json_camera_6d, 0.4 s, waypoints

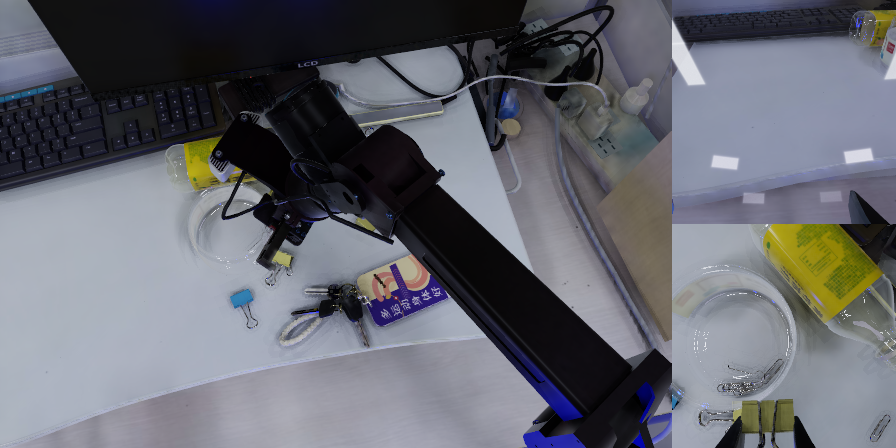R -65 -25 724, -45 8 89, 47 -82 32, 24. L -307 267 663, -11 -80 59, 99 -14 -1, 88. Camera 764, -1 -38 -92
{"right": {"position": [-0.065, -0.025, 0.724], "rotation": [-0.758, -0.561, -0.332, 0.472, -0.823, 0.315], "gripper": 0.024}, "left": {"position": [-0.307, 0.267, 0.663], "rotation": [-0.086, -0.585, -0.806, 0.991, -0.136, -0.007], "gripper": 0.088}}

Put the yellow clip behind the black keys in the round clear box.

{"right": {"position": [-0.113, -0.026, 0.738], "rotation": [-0.650, -0.680, -0.338, 0.613, -0.733, 0.296], "gripper": 0.000}, "left": {"position": [-0.307, 0.267, 0.663], "rotation": [-0.086, -0.585, -0.806, 0.991, -0.136, -0.007], "gripper": 0.088}}
